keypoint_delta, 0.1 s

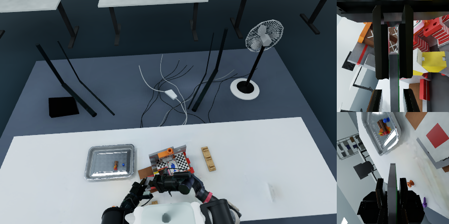R -125 1256 337, -88 46 10, 38 83 -42, 8. L -166 1281 355, 51 19 84, 37 83 -41, 26. Camera 1426, -1 82 57, 100 2 0

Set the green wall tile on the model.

R500500500503506497497493503 L502503502498494502501502498
